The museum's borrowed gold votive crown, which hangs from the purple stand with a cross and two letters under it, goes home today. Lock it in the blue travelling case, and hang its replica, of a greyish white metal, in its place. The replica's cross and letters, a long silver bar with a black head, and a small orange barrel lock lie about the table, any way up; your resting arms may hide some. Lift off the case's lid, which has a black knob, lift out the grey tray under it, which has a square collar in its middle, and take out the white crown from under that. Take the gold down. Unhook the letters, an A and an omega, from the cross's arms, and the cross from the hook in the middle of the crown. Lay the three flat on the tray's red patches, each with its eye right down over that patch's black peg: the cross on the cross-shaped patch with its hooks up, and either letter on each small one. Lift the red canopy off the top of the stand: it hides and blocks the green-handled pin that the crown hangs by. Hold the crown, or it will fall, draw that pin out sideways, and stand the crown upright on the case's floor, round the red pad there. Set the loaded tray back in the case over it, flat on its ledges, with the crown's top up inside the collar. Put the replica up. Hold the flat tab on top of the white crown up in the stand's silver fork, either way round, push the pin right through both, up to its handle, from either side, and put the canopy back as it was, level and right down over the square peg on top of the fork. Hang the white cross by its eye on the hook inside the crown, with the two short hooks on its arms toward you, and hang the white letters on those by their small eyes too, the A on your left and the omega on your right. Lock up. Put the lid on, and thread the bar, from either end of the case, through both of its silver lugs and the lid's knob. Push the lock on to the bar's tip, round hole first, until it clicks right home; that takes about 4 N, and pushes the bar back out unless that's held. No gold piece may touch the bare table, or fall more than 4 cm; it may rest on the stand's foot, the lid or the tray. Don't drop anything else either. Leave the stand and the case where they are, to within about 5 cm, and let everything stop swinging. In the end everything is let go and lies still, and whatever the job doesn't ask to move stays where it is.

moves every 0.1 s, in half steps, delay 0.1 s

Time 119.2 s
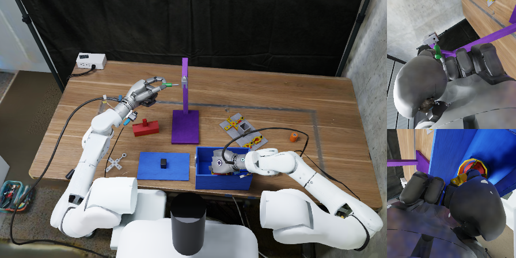C554 R534807423509593536596502472032e623739337 L476745478599484506500533594013e409759349

R499498503
R500468500
R499440498
R498420501
R498420501
R525438491513498495505
R549456481521498493505
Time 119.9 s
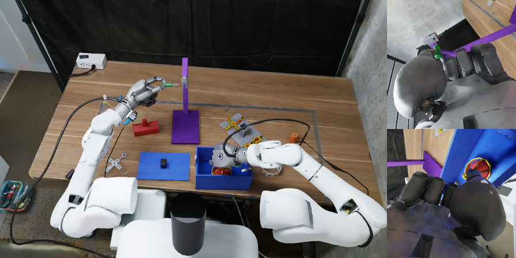C554 R535793422509593537596502471033e625734337 L476745478599484506500533594013e409759349

R548478470517498493500
R548488468515498494500e498500402
R561492470520498494500e479536375
R573494466520500494500
R552496475512502496500
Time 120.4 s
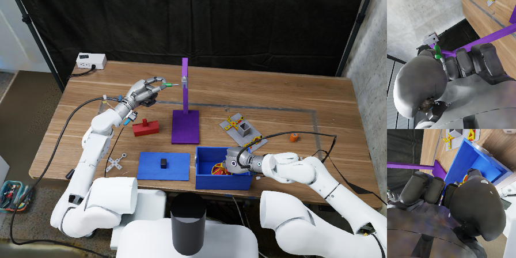C554 R548787417513583554597502474036e627727316 L476745478599484506500533594013e409759349

R550498476512502496500
R560494477518498495500
R571498471518500495500
R550500478510502497500
R550508487512500496500
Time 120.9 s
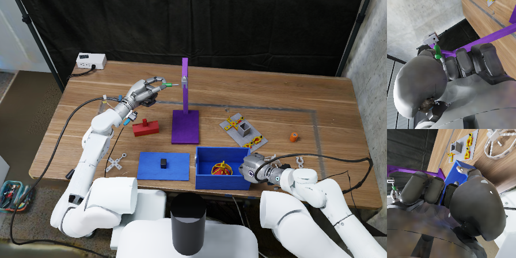C554 R563786413516574565597501475036e621727291 L476745478599484506500533594013e409759349

R562510497518498495500
R579524495518500495500
R552520495512502496500
R542534507512502496500
R536542522520498496500
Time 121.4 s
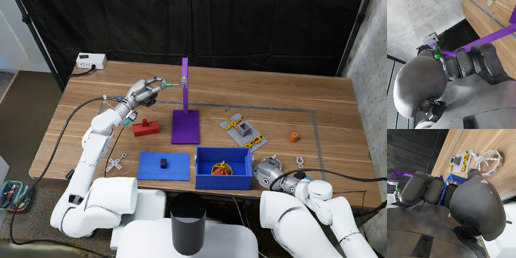C554 R576788413518563575597501476036e616724281 L476745478599484506500533594013e409759349

R544554524520500494500
R528542515512500498500
R516534517511500499500
R510530519512500498500
R508532519511500499500
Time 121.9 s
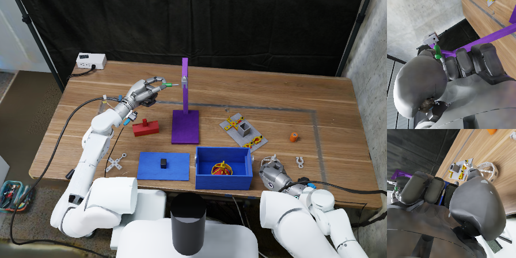C554 R584796418519550584598500478036e614730282 L476745478599484506500533594013e409759349

R507526517508500498500
R505522513506500499500
R504516512506500499500
R503514510
R503514510504500500500
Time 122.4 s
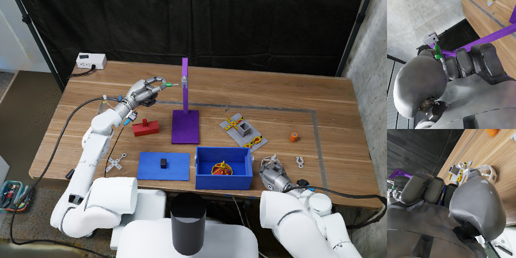C554 R585802422519544588598500479036e612735286 L476745478599484506500533594013e409759349

R503512510506500499500
R504514507506502499500
R503508505
R501504502
hold
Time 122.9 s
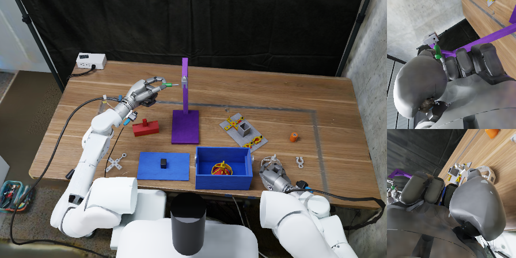C554 R586804423520541589598499478036e611738287 L476745478599484506500533594013e409759349

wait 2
R501504515
R504506529
R507510539
R509512543
R507514535
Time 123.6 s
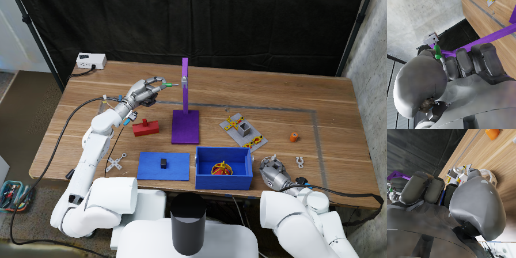C554 R587806429521540589597500478036e612741291 L476745478599484506500533594013e409759349

R505510527
R500506513500502500463
R498502505500502500463
R498502501500500500486
R497502499498498501485
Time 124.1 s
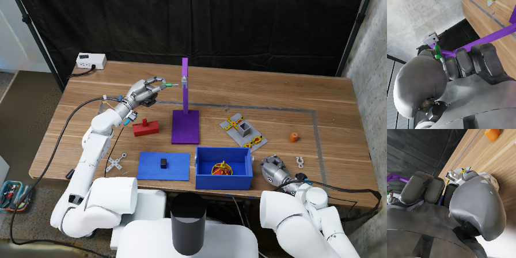C554 R588807433521540589597500477018e612743295 L476745478599484506500533594013e409759349

R499502498498500501485
R502484499
R502468499
R498452501
R499446503
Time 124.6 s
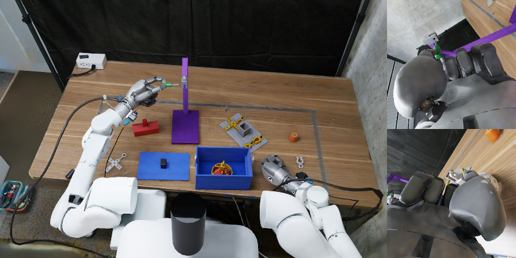C554 R588804433521542588597500477018e613742294 L476745478599484506500533594013e409759349

R499464503
R499484503
R498496501
R498496501
R498496501
R498496501
R498496501
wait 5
R488466533500496500490
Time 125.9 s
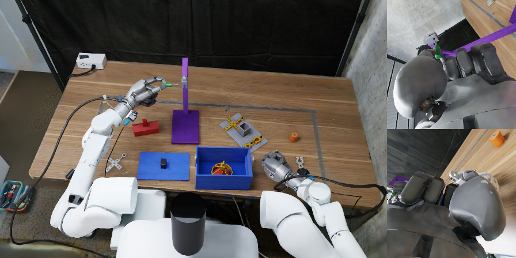C554 R588799433521541589597500477018e615739295 L476745478599484506500533594013e409759349

R475434568500492500490
R455412590504490500490
R443420589504490500490
R436446568503492501490
R436462550504494500490
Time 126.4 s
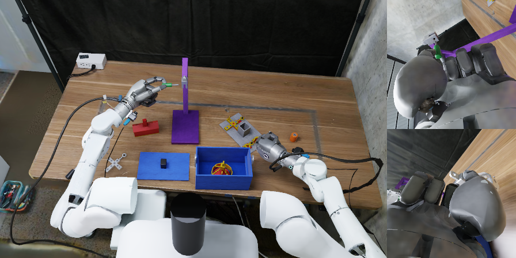C554 R579785449516541590598500483018e620739307 L476745478599484506500533594013e409759349

R435474539502494499490
R453482527
R450482524501496502490
R440486523500496500490
R425482526e500508552
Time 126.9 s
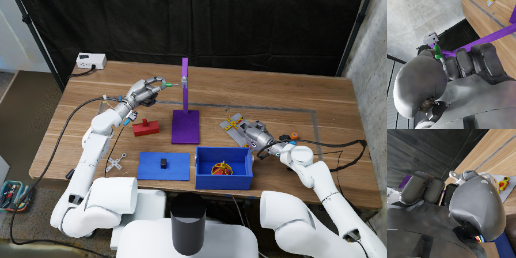C554 R566780457513540591599500486018e621742318 L476745478599484506500533594013e409759349

R445484520501496502490
R446486517
R439488521500496500490
R425482524501494502490
R446484517
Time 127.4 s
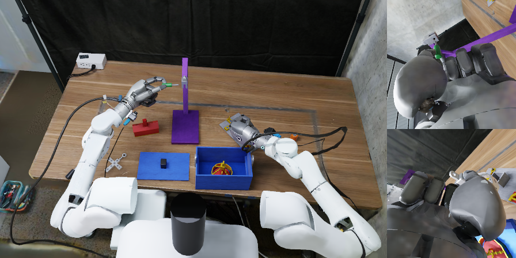C554 R551777462510541591599501489018e619745328 L476745478599484506500533594013e409759349

R446484517
R437484522502496499490
R422478523503494501490
R446482517
R445482516501496502490e485508544
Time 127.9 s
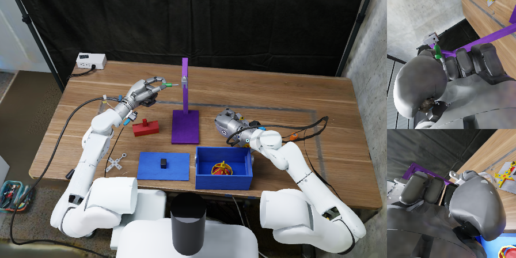C554 R537773466507540591600501491018e614750339 L476745478599484506500533594013e409759349

R439484521e478508552
R426480523500496500490
R446486517
R448484516500496500490
R441486520500496500490
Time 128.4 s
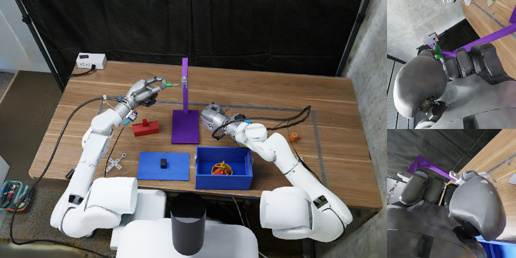C554 R523770470505540591600501494018e608753350 L476745478599484506500533594013e409759349

R426480523501494502490
R448486516
R449486516
R440488518500496500490
R429482520501494502490e464496551
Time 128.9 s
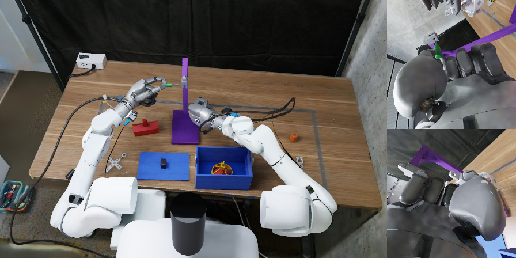C554 R509766474502540592600502497018e600755359 L476745478599484506500533594013e409759349

R449488516
R459488513501496497490
R464486508499494498490
R469484510
R473486510
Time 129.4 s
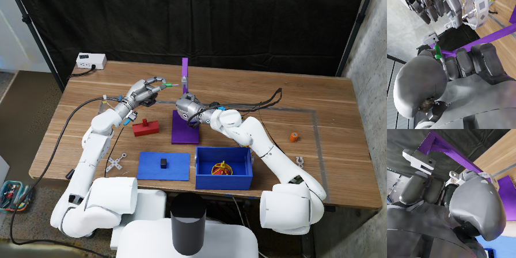C554 R498762477499540592600502501018e594754368 L476745478599484506500533594013e409759349

R480492506500498500490
R490480503
R496468502
R496470502
R497480504
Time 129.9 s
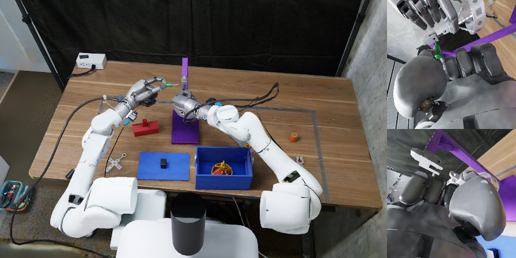C554 R495759478497540591600502502018e592753371 L476745478599484506500533594013e409759349

hold
hold
hold
hold
hold
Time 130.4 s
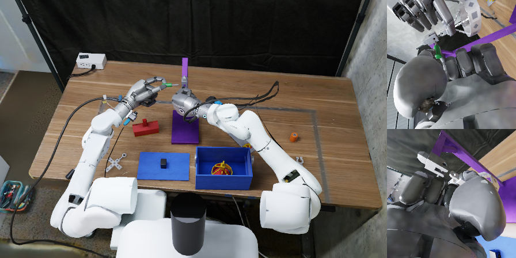C554 R495757478497540592600502502018e591753372 L476745478599484506500533594013e409759349

hold
R500496500
R500492500501502502490
R499488498
R496488497
R496486497
R499482498
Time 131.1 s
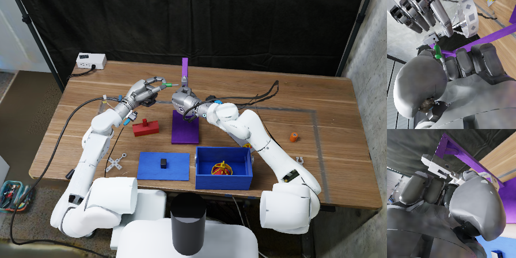C554 R495755478498540592600503501018e591753372 L476745478599484506500533594013e409759349

R499480498
R500482500
R497482499
R498480501
R497486499
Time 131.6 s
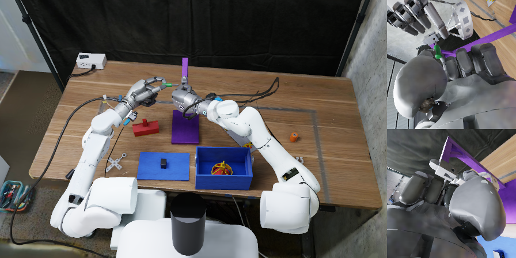C554 R495752478498540592600503501018e590752374 L476745478599484506500533594013e409759349

R499492498
hold
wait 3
L502498499
L506496499
L508496498
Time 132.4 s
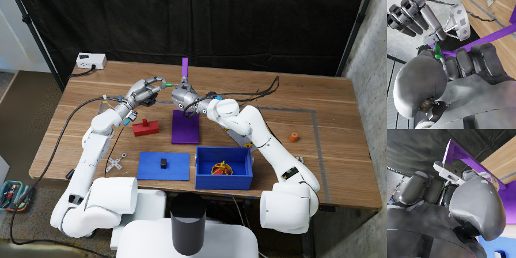C554 R495750478498539592600503501018e590752374 L476745478599484506500533594013e409759349

L511498499
L512500498
L512500498
L512498498
L512500501
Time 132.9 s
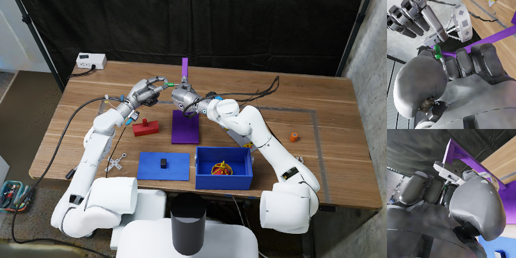C554 R495750478498539592600503501018e590752374 L478744477599484506500533594013e410759349

L513500500
L515500499
L517500498
L516498501
L516498501
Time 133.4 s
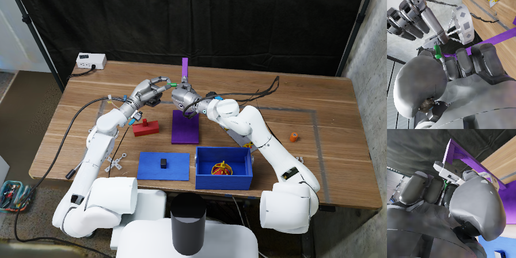C554 R495750478498539592600503501018e590752374 L481744477599484506500533594013e410760350

L515498499
L515500499
L515500499
L513500500
L511500499
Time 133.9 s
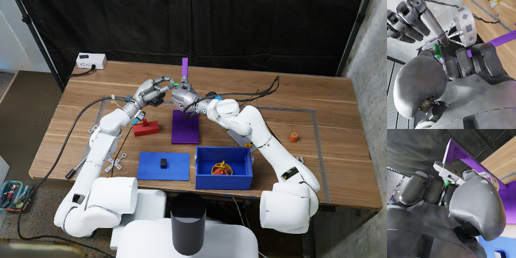C554 R495750478498539592600503501018e590752374 L485744477598484506500533594013e411761350

L509500500
L509500500
L509500500
L508500498
L506500499
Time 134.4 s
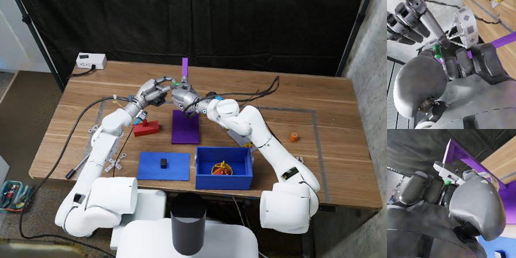C554 R495750478498539592600503501018e590752374 L486744478598484506500533594013e412761351

L500500500
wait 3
R500500500500500500520 L500500500500500500524
R500500500500500500520 L500500500500500500524
R500500500500500500514 L500500500500500500518
R504502503
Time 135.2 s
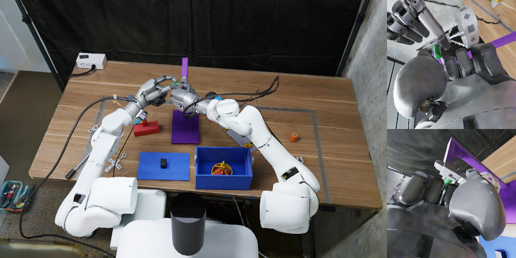C554 R494750478497540592600503502031e590752374 L486744478599484506500533594030e412761351

R504502503
R504500503
R502500504
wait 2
R500494487 L488502499
R501488472 L474504498
R501478454501502502525 L452508498
R504476448505504504525 L438512499
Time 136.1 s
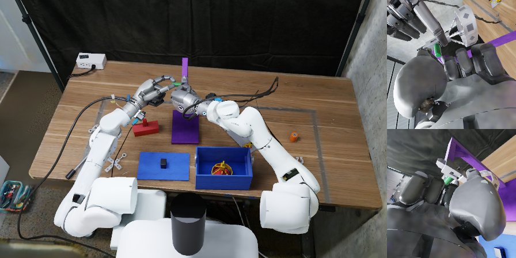C554 R495749475499540592600503500038e590753372 L483744477598483505501533594032e411760350

R503486458511510512513 L439536501503498514500
R507500471515516519500 L446556501507496526500
R508514480510514515500 L464548501505496522500
R506520481508512516500 L466548500504498520500
R510512485512514519500 L462556500504500525500
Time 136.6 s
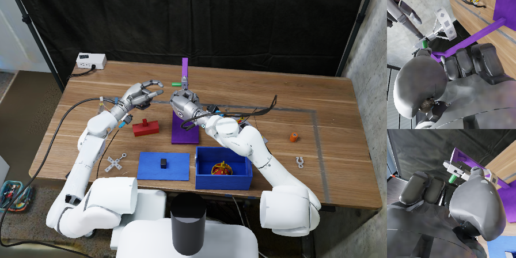C554 R497746468505530595598515490056e591760360 L472753477600497506495529596032e406757348

R509518484511512517500e509518445 L460556501503498523500
R509522484509510518500e509514445 L462554500505498522500
R516524487510512519500 L461560498507498526500
R516526487509512518500 L462558500505498522500
R516528487508510519500 L463560499503498523500
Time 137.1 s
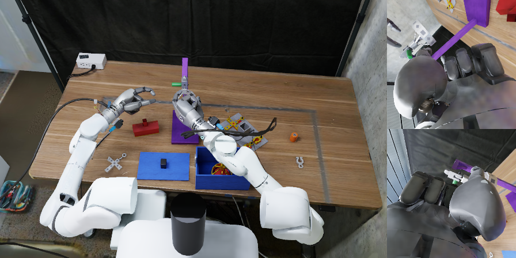C554 R501747466512519597593533482056e591765347 L462766477598518508488522597032e403754348

R518524491509510522500 L462564500504498525500
R519524492509510520500 L463558499505498522500
R519528492508510523500 L465560498505498522500
R520524491509510525500e491506482 L463562499505500527500
R519526492507508521500e496502493 L468556499503500523500
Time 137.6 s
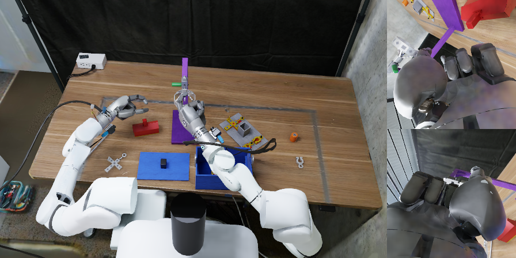C554 R506749464518512598582552479056e588768337 L454780477592538511483514598032e401753349

R520524494507506521500 L467554502505498522500
R525520496508508528500 L466560500507498526500
R520522496505506522500 L470554500505498522500
R523528497504506525500 L472552499506500524500
R532526497506508533500 L470560500507500530500
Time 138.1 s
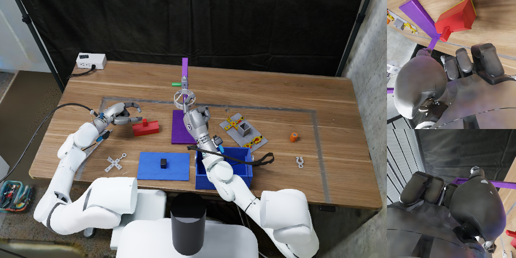C554 R512753463521509597568570478056e584770334 L446794477582556514480505598032e400751349

R521524498501506522500e483504502 L479544500504498520500
R524528499499504523500e488502502 L495516498501500506500
R533520498502504533500 L501504497
R541530501499506537500 L501502497
R540536499496506539500
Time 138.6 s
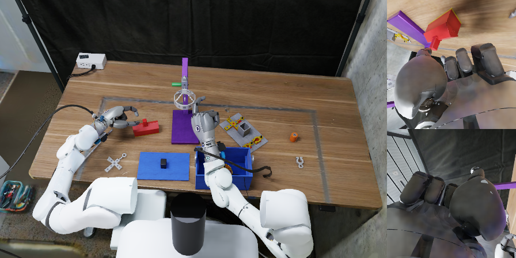C554 R520758462523513596545586477056e577771334 L442800478575564516479500598032e399751350

R541536501493506538500
R539536502491504539500
R543536504488504538500
R541536505487506536500
R539534504485506535500
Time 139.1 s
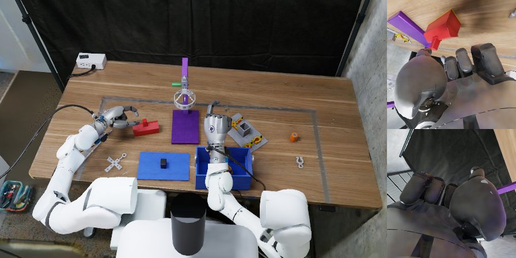C554 R531767463521529593512594468056e573772333 L442800478575564516479500598032e399750350

R538534507485506535500
R540532508482506534500
R544534511482508534500
R542532512481508533500
R541536512478508532500
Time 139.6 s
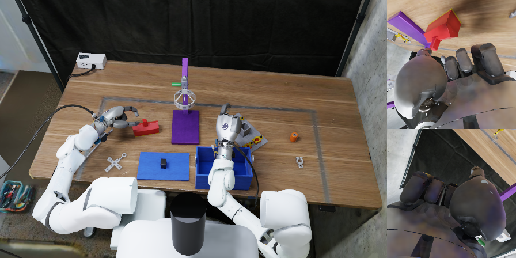C554 R541777466514549586481586453056e573772331 L442800478575564516479500598032e399750350

R539532513477510530500
R541534514477510530500
R540532515476512531500
R540530515475512529500
R534524518477512528500
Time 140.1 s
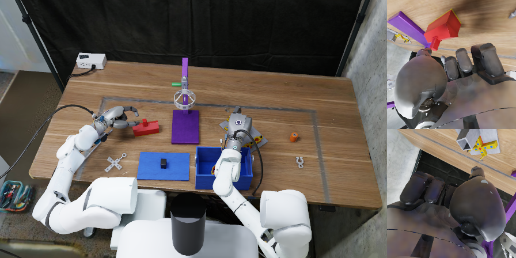C554 R550789469505570571456565438056e573772332 L442800477575564516479500598032e399750350

R536524517476514527500
R534524518476516527500
R533522519476516527500
R533522519475516525500
R532520517477516521500
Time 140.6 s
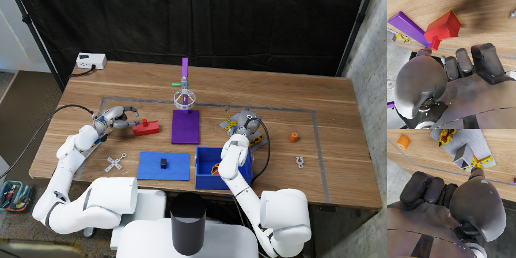C554 R557797472493585552436536433056e570772339 L442800477575564516479500598032e399750350

R523510513486512512500
R517510511486510512500
R515514508484510513500
R517510511486512512500
R514506509491508509500
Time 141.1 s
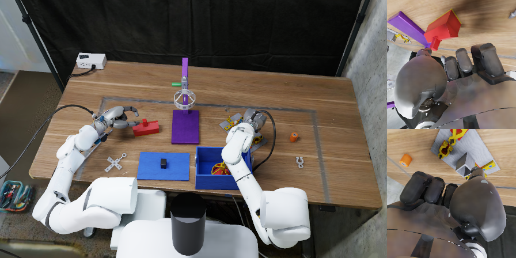C554 R562802474486591539426517435056e568770349 L442800477575564516479500598032e399750350

R509506509490508507500
R510508506487510509500
R509508509487510509500
R512506510490510510500
R508504507492506506500
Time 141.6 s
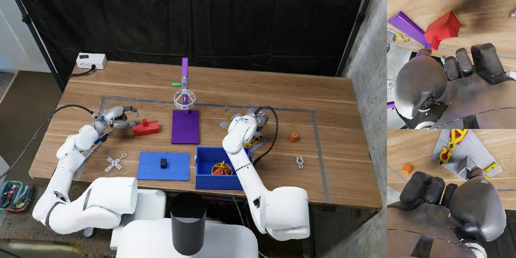C554 R563805475482594530420504440056e566768356 L442800477575564516479500598032e399750350

R507500505
R504498503
hold
hold
L511510503500498500500
L523520506
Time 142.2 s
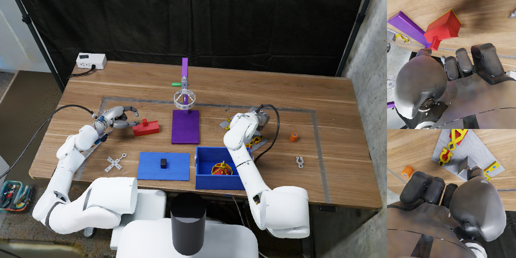C554 R564805475480594528419501441056e566767358 L442801478575565516479500598032e400751350

L533526507499498498500
L535524511
L528520510
L521516509
L508508507500498500467
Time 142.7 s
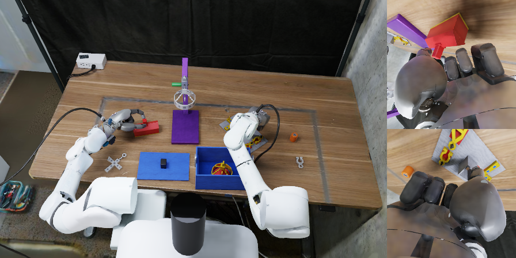C554 R564805475480594528419501441056e566767358 L449807479575564516479500598032e403754351

L502502504500498500467
L499498503500498500486
L499498503500500500486
L499498503500500500486
L499480503
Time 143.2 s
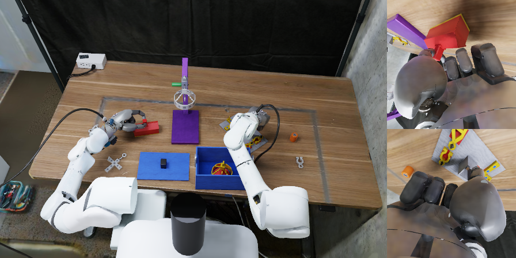C554 R564805475480594528419501441056e566767358 L450807479575565516478500598017e403754351

L499464503
L499450503
L499448503
L498466501
L498484501
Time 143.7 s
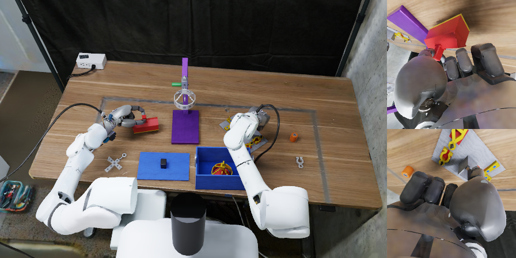C554 R564805475480594528419501441056e566767358 L450800479575565516478501598017e401752349

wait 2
L499496503
hold
L504450500500502500490
L509404500500506500490
L514372501504508500490
L514376501503506501490
